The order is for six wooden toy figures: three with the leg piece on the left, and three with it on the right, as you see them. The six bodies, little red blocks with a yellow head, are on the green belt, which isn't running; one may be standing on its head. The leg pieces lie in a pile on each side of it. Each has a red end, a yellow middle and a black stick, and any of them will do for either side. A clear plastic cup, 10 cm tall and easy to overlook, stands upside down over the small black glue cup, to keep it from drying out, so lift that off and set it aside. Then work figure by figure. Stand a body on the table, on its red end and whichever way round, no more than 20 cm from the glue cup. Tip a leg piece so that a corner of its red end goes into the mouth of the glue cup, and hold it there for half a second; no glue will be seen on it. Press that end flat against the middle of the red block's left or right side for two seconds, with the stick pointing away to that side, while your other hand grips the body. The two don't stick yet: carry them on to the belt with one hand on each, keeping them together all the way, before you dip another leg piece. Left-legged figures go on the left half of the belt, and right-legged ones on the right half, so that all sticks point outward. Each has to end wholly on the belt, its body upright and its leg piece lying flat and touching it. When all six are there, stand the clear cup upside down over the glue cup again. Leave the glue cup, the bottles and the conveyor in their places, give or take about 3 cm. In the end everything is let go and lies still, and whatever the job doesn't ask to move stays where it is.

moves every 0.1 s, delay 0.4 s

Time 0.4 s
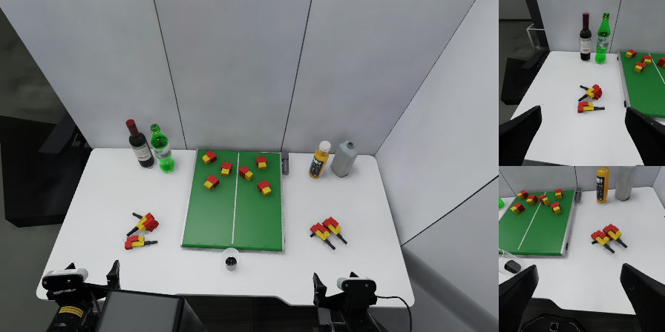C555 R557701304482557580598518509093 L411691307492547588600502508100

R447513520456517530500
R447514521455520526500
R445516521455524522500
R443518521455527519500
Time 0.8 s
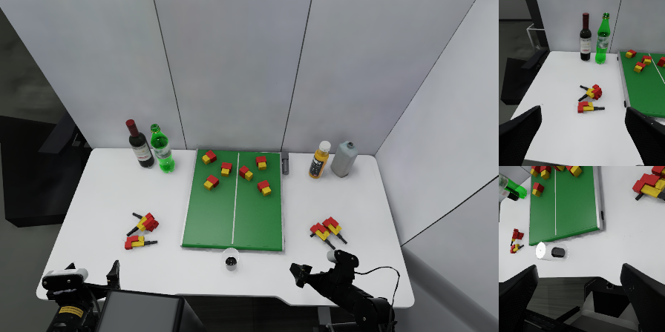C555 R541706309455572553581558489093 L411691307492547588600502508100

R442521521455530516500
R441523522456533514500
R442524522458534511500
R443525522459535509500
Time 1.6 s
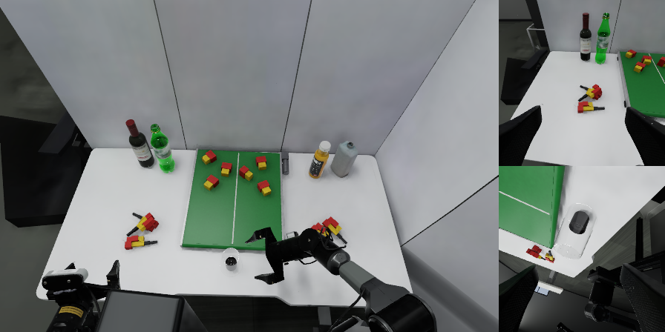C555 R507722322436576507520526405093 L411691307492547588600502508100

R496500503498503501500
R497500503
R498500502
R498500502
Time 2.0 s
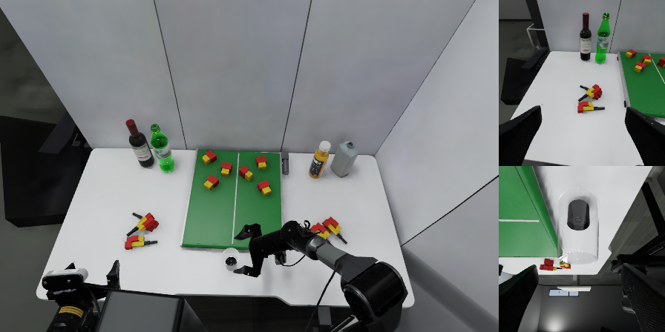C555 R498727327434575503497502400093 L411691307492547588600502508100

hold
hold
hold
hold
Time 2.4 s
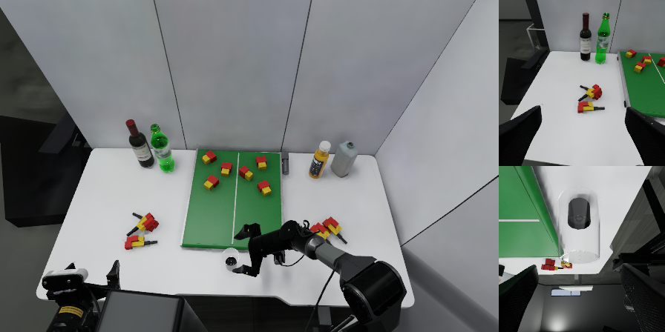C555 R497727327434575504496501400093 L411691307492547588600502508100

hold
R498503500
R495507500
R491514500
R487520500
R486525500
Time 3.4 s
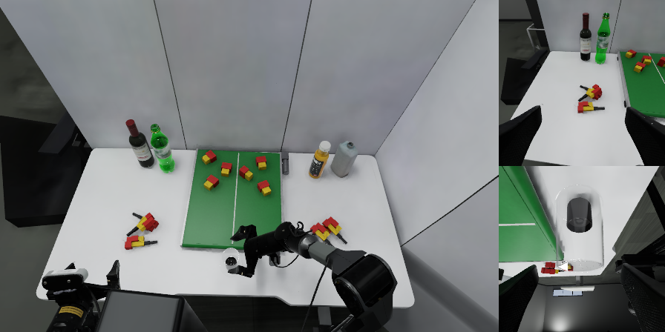C555 R493732327433575504494500400093 L411691307492547588600502508100

R500505498
R501503498501498500495
R502502497500498499495
R502502497500498499490
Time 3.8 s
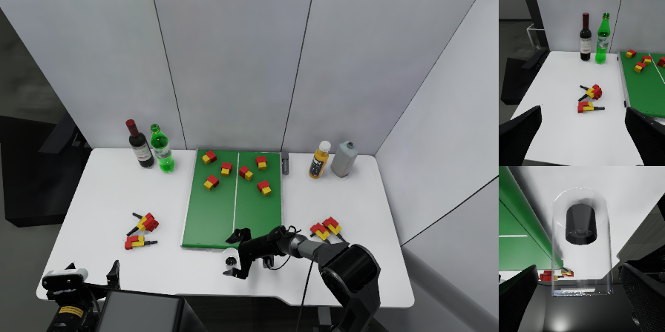C555 R490739328433574504494501400093 L411691307492547588600502508100

R502501497500499499490
R502501497500499500490
R501501498500499500490
R502501498500499500490
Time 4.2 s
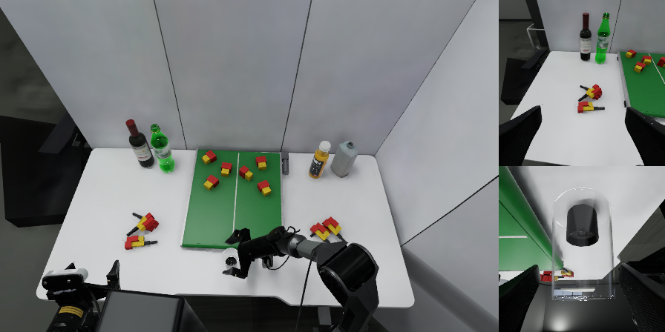C555 R490739328433574505494501400087 L411691307492547588600502508100

R501501498500499500490
R501500499500499500490
R500500499500500500490
R500500499500500500490
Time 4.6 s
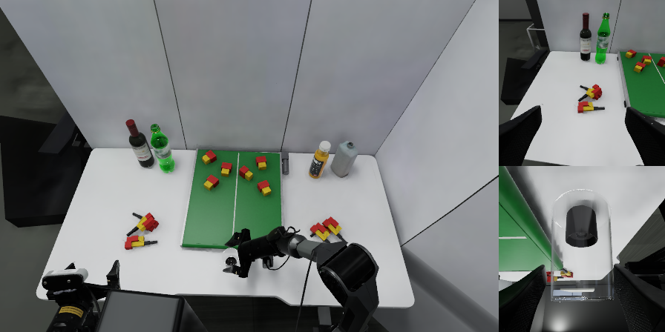C555 R490740328433574504495501400071 L411691307492547588600502508100

R500499500500500500490
R500500500500500500495
R500500500500500500495
R500499500500500500495
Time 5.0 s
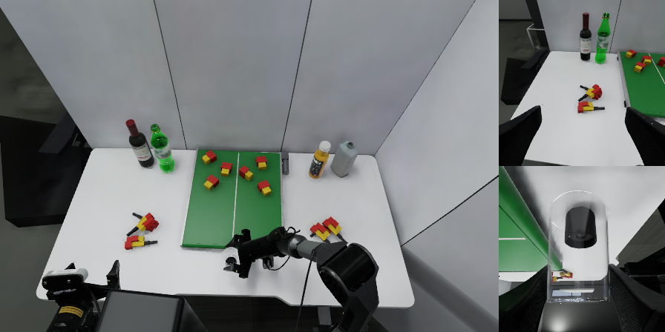C555 R490740328434575504495501400061 L411691307492547588600502508100

R500500500500500500505
hold
hold
R500494500
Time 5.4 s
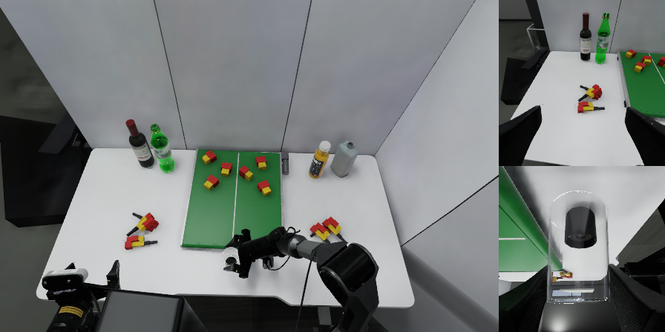C555 R490740328434575504495501400061 L411691307492547588600502508100

R500488500
R500474500
R500463501501499501500
R509459501508493499500
R519461501515488497500
R536471501526479492500
R549479501533472488500
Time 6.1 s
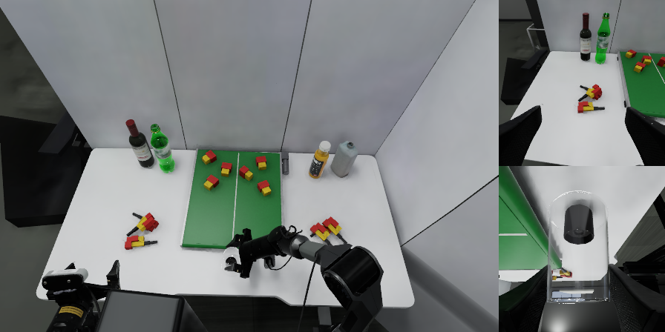C555 R491736327434575504495501400061 L411691307492547588600502508100

R558488499537467484500
R562493498538465481500
R562495499538464478500
R562495500537464476500
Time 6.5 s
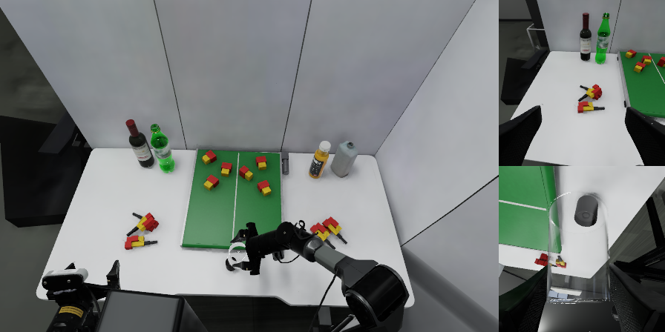C555 R498724327437578508512520403061 L411691307492547588600502508100

R563496500536464473500
R564497500534464471500
R565498500531465467500
R565499501529465465500
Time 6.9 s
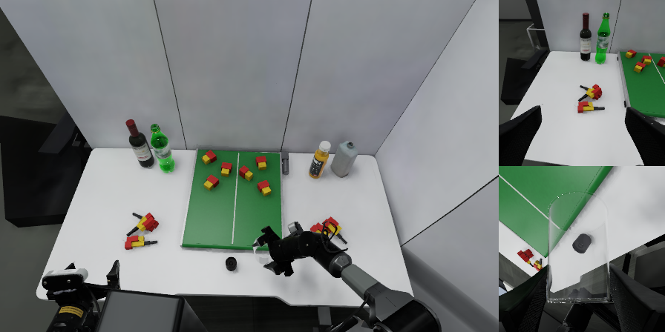C555 R517721325450584520552548430061 L411691307492547588600502508100

R566500501524466461500
R567501500521467459500
R568502500514467456500
R568503500509468454500
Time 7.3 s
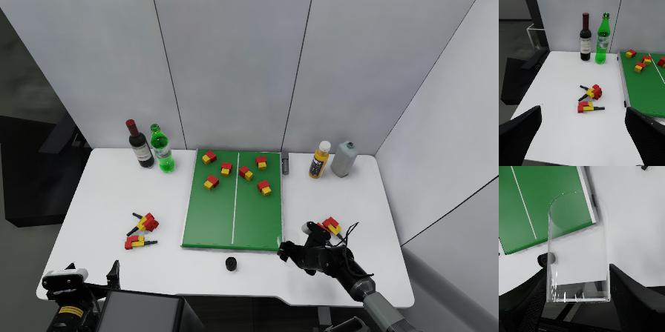C555 R537720323468588534588541475061 L411691307492547588600502508100

R567504500500469453500
R567505499494470453500
R566506498486471455500
R565507498480471456500
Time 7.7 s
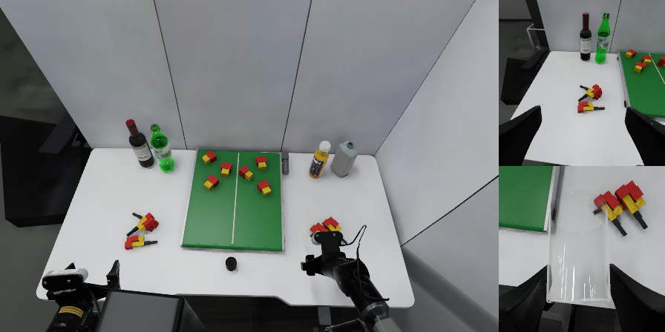C555 R559722321494589545599498515061 L411691307492547588600502508100

R563510497472472460500
R562511497467473463500
R561511497463473467500
R560509499461473471500
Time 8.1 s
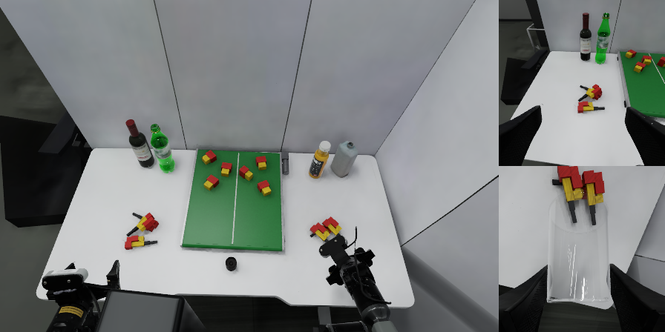C555 R580724319526588540576456548061 L411691307492547588600502508100

R558511501460474476500
R555513501461475480500
R542518502469481486500
R531521502478486491500
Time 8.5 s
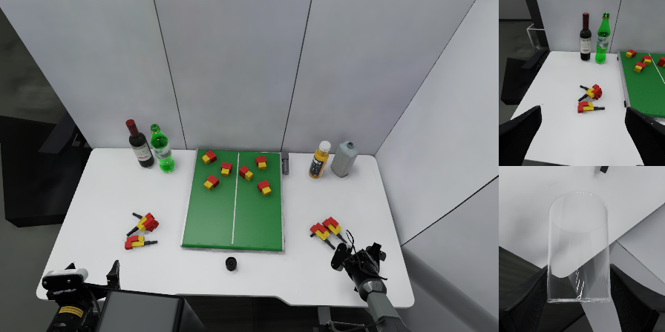C555 R600730315551584517537460584061 L411691307492547588600502508100

R517518503489493495500
R509515505496497498500
R503509505
R501506504
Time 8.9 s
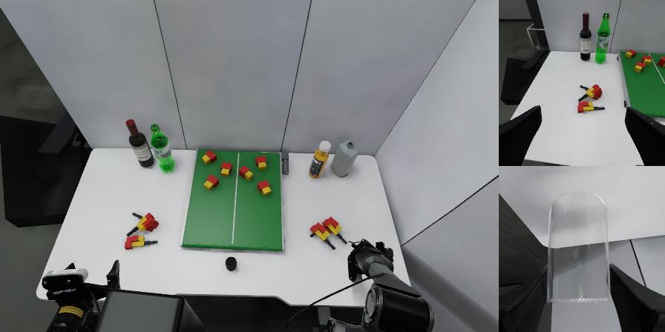C555 R616736313564577498509495600061 L411691307492547588600502508100

R500504503
R499504502
R499504502
R499504502
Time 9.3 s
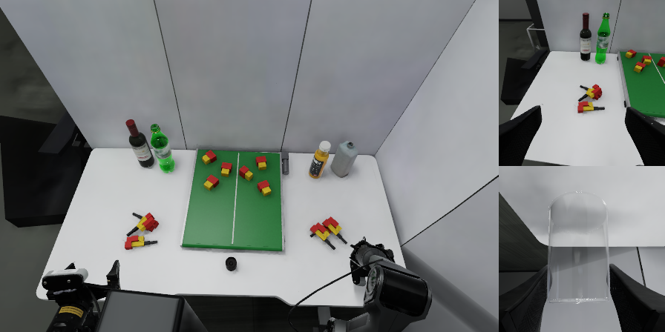C555 R619739314567574495504502600061 L411691307492547588600502508100

R499503502501500501532
R499503502501500501532
R499501502501500501520
hold
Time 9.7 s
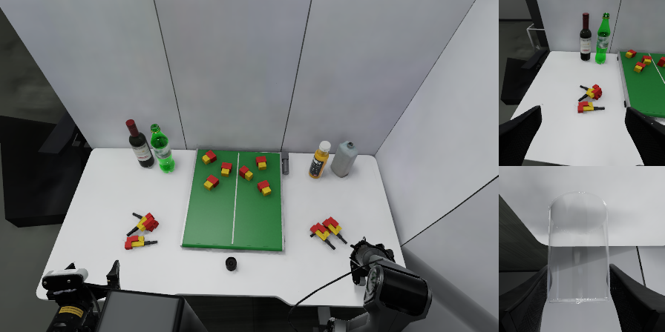C555 R620739314567574495505502600061 L411691307492547588600502508100

R501498500
hold
hold
hold
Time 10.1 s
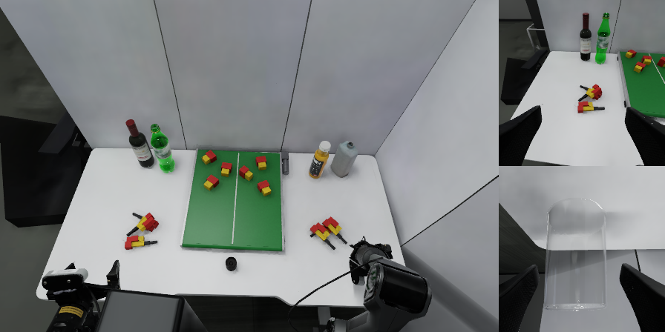C555 R619741314566575496504501600091 L411691307492547588600502508100

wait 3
R500495500 L499503503496496496460
R499492500 L498506507492492493460
R494481500 L496513515483483483460
R490471500 L495517521477477475461
R479463506503498500500 L495521526475471467474
R469461512506494502500 L495524528475467464490
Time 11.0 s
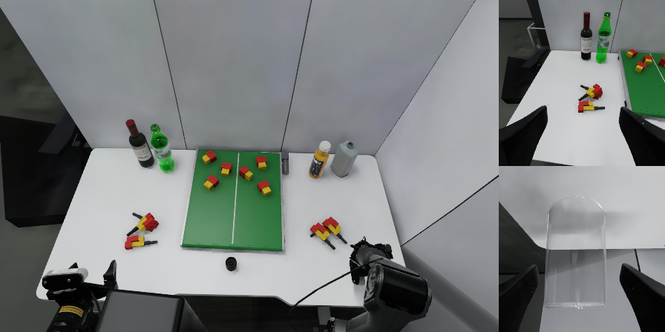C555 R619740314566575497504501600091 L410692308490549587599501511076

R454464526514489508500 L494527530476465461500
R444468537520485512500 L495528531478465460500
R435474546524485518500 L496528533480464460500
R430479552526486522500 L497529533480463461500
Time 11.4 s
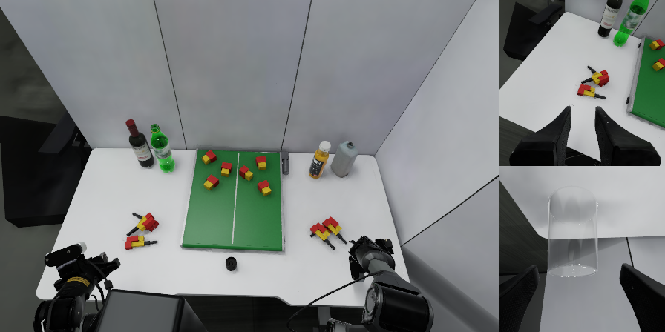C555 R615731316566575500503498600091 L408698314485573566591483539028

R425485557526489528467 L496531534481461461500
R422488559526493532467 L496532535481460462500
R421493559524499536480 L496533536481459462500
R421498559521502540500 L496534537481459463500
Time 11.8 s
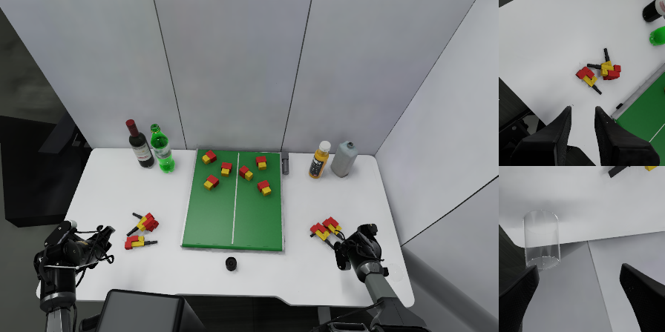C555 R599720328555579525490476597091 L405708325499592539555468577027

R421505558518507544500 L496535538481459464500
R421508558516511547500 L496536539480459464500
R422513557513515551500 L495537540480459466500
R424515556510518553500 L495537540480460467500
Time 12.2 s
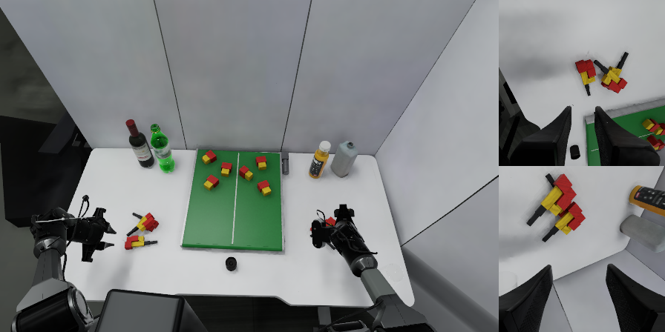C555 R576717347526582552496447585059 L403720336524595521503478597027

R428518553507520556500 L497530531484468474500
R431519551505521556500 L499522524488476480500
R436521547502520556500 L501510513494487488500
R441522544501519554500 L502502507497494493500
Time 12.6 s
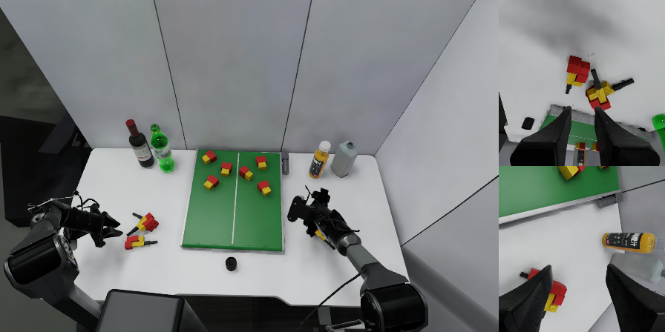C555 R553722365494576564534441573059 L400734348549585517455509589027

R454517533500515543500 L502498503499498496500
R466512524501511533500 L502497502499499497500
R480503514501506519500 L503498501500499497500
R489498508502503510500 L503498501500499497500
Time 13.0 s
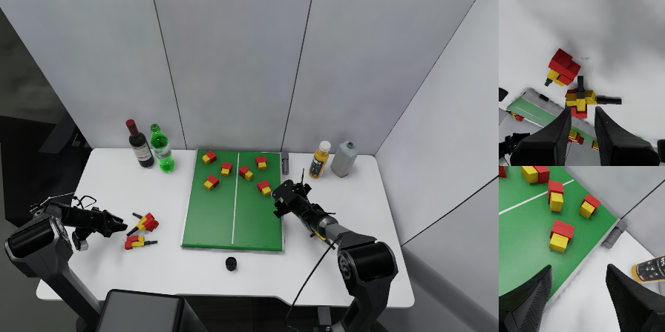C555 R532731382471562572578471556059 L399742355559578520438529573027

R493496504502501505500 L502498501
R494496503502500503500
R494496503502500503500
R495496503502500503500
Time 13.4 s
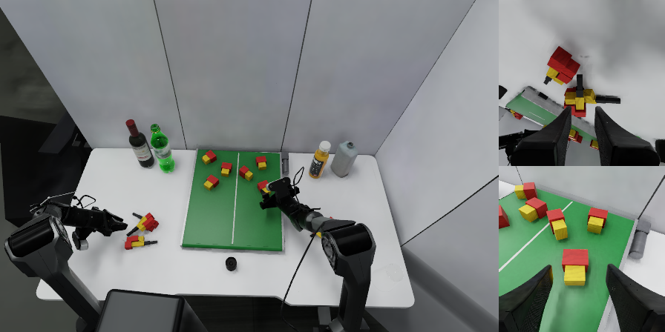C555 R524736389462552577589498545059 L399742355560577520437530572027

R496497502
R497498501
hold
hold
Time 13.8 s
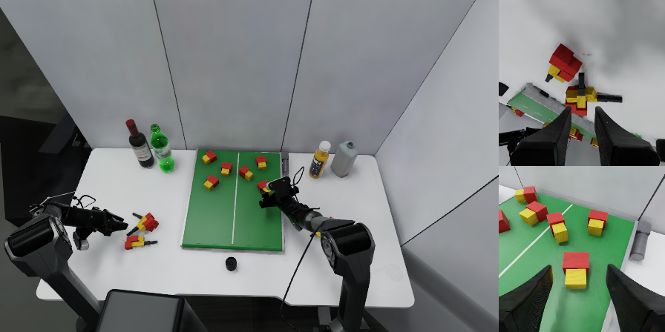C555 R523735390461550577589499545059 L400742355561576520438531572027

hold
hold
R499506503 L505506500
R497511506 L509511500500500501500
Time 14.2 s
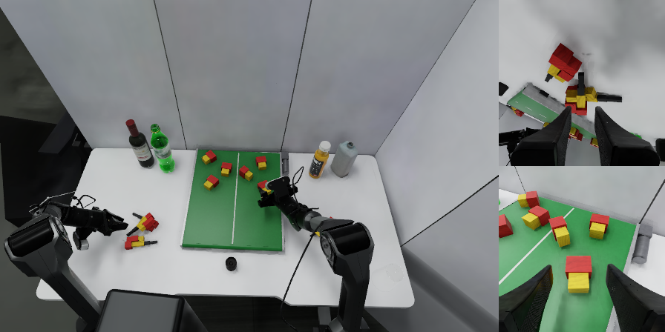C555 R522735390461549578589501545059 L400742355561576520438531572027

R494519511 L514521500501500502500
R492524514 L518529500
R492522514 L516529500
R494518512 L514526500
R496510507 L508516500
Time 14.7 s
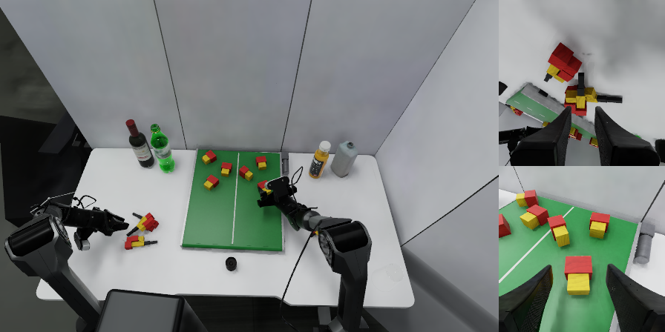C555 R521737392461549578590501544059 L400743356561576521437532571027

R498504504 L505510499
L503505499
L502504498
L503504497
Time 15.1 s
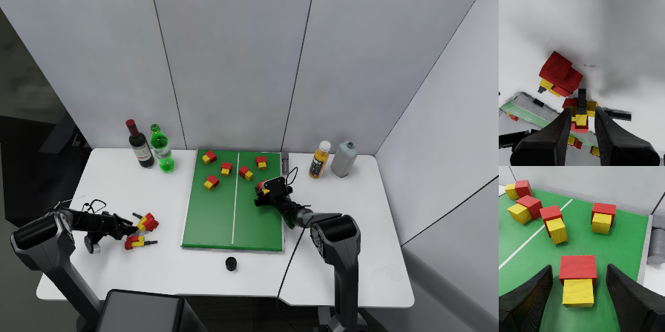C555 R519745396461549578590502544059 L405751356561576522437531571027

L503504497
R500499500501499499460 L502503498
R500499499500500499460 L501502499
R500500500500500499460
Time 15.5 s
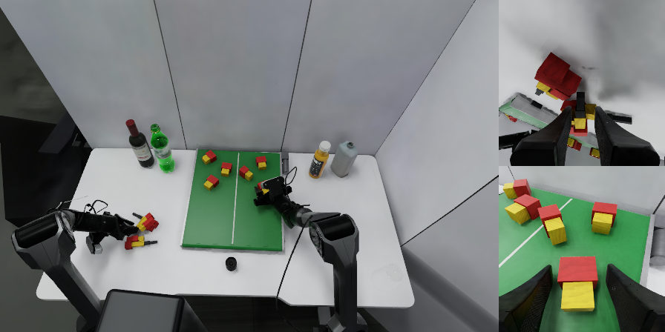C555 R519745397461549578590502544059 L405752356561576522436530571027

R500500499500500500464
R500500499500500500464
R500500500500500500464
L500500500500500500473
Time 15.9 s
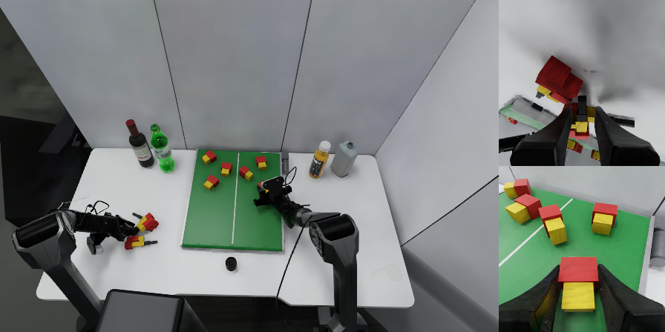C555 R519745397461549578589501545037 L406752356560577521437530572027

L500500500500500500473
L500500500500500500487
L500500500500500500490
L500500500500500500490
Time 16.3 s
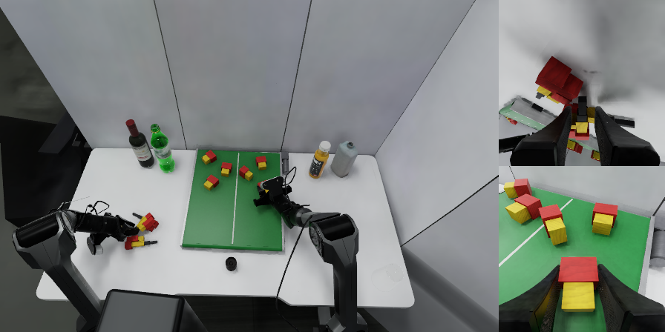C555 R519745397461549578589501545037 L406753356560577521437530572020

L500500500500500500490
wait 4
R500495500 L500494500
R500489499 L500489500
R501478495498502501490 L502477500500501501490
R502468491496503502490 L504466499501504501490
R505469473487510508490 L514463495503514504490
R508474456480517513490 L522466492505523508490
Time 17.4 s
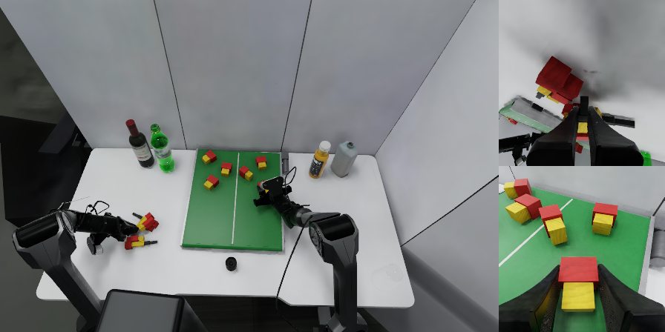C555 R519745397461549578589501545037 L406752356560577522437530571011

R511486437471524520490 L533474489508535512490
R513495426466528524490 L539481486510543514490
R513503422462530527490 L541486485512549515490
R512508421461530528490 L541487485512551515490
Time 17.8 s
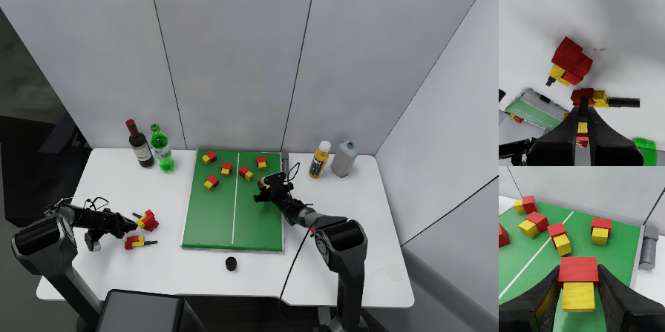C555 R519734393463551578592507539037 L408744355559578519441526576011

R511512422461530528490 L539488486513552514490
R511515423461531526490 L538488487513552514490
R510519425460531524490 L537489488514553512490
R510521426460531523490 L537489489514552512490
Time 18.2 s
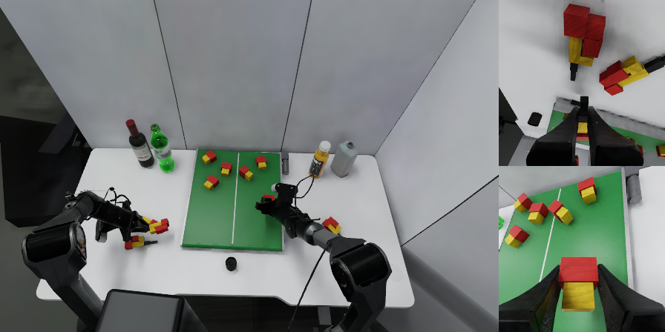C555 R522730371469566568592540503037 L422739351552585501479512597011

R509523429459531522490 L537489489514552511490
R508524431459532521490 L537489490514552510490
R507524435458533520490 L537489492515553509490
R506524437458533518490 L537489493515553509490
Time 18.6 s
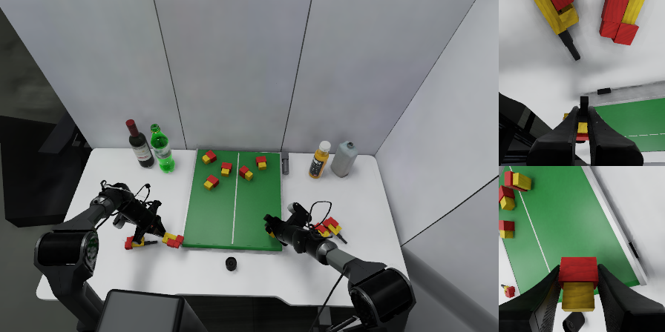C555 R525733348468581549569556454037 L436737346537592487536499593011

R504525444460530516490 L538489493515552508490
R502525449462528514490 L538489494515552508490
R500528463471520511490 L539490494515552508490
R498529473480514508490 L541491494515552508490
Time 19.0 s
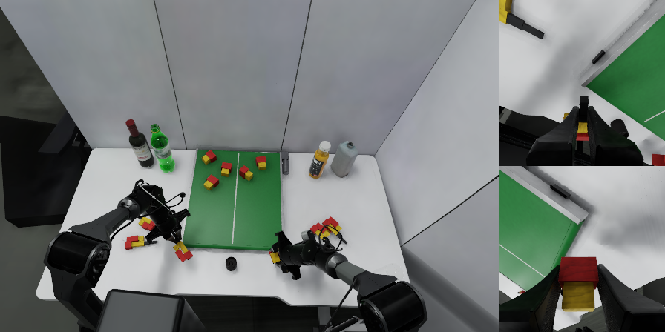C555 R528740328461588526532540414037 L451735341519597483582493557010

R498524483489506505490 L542492494515552508490
R499518489494503503490 L544493494516552508490
R500510493497501501490 L546493495516551508490
R500506494 L548492495517551509490
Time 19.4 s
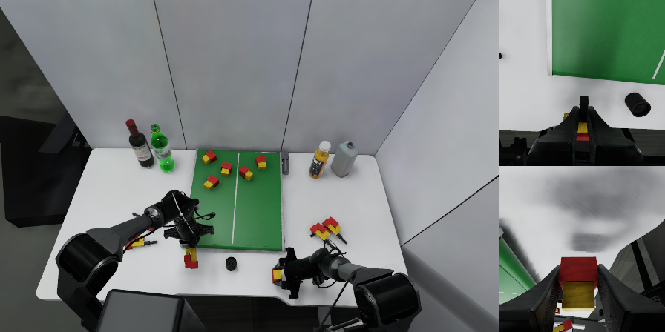C555 R529749315454588508500509400037 L465733335504599491600496500010

R501504494497500500490 L551492495517551509490
R502504493497500500490 L552492495518551509490
R502504493497500500490 L552493495518549509490
R501504493497500500490 L552493494518546509490
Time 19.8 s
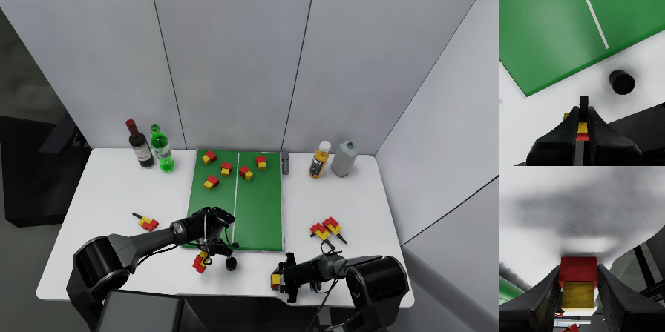C555 R529754314451587506496505400037 L479733330495600506583508445010

R501504493497500500490 L543493497515536507490
R501504493497500500490 L534492499512526505490
R501504493497500500490 L520492503508514502490
R501504493497500500490 L511492505505507500490
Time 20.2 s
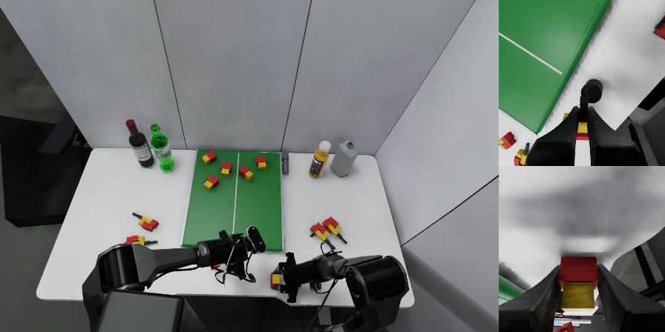C555 R529754314451587506496505400037 L495733325493596526539526412010

R501504493497500500490 L506493506503503499490
R501504493497500500490 L505493506503501498490
R501504493497500499490 L504493506503501498490
R501504493497500499490 L504493506503501498490
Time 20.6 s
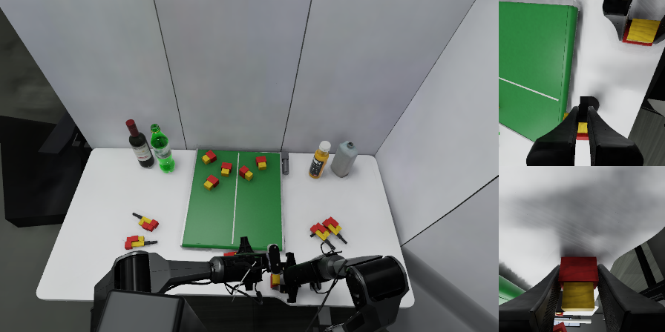C555 R529754314451587506496505400037 L504733322496593536511536407010

R502504494496500500490 L504494505
R502504494497500499490 L504495503
R502504494497500500490 L502496502
R501504493497500500490 L501497501
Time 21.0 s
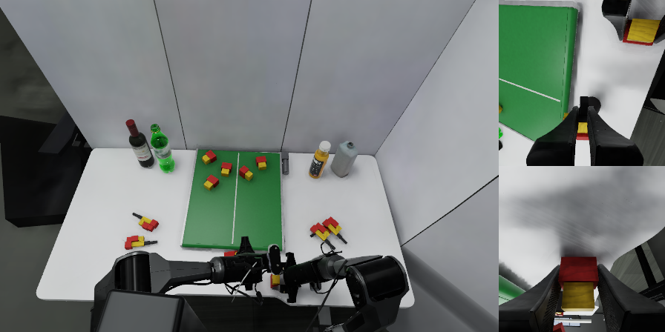C555 R529754314451587506496505400037 L504733323496593537509537408011

R501504494497500499490
R501504493497500499490
R502504493497500499490
R502504494497500499490
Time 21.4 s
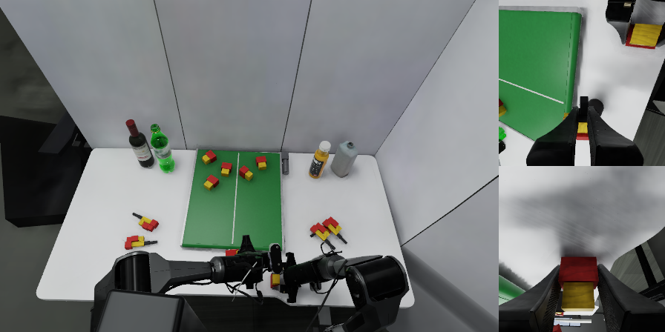C555 R529754314451587506496505400037 L505732323498592539509539408011

R502504494497500499490
R502504494497500500490
R502504494497500500490
R502504494497500499490 L500504500
R501505493497500499490 L501508500
R501505493497500499490 L501514500
R502506494497500499490 L500521500
R502506494497500499490 L497524499
R502506494497500499490 L496523499
